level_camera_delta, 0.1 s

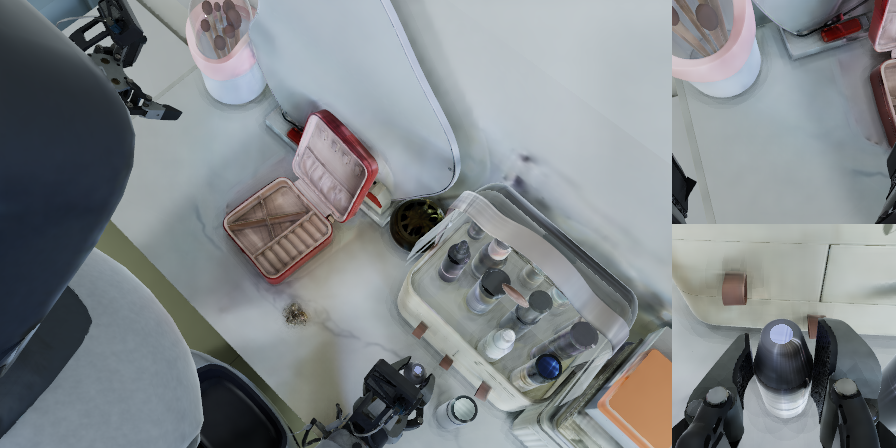R 121 940 131, 63 26 73, 76 0 -65, 35. L -261 796 541, 71 58 40, 50 -1 -87, 121. Camera 1021, 0 93 36, 100 0 0

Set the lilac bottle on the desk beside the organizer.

R502511501500500499490
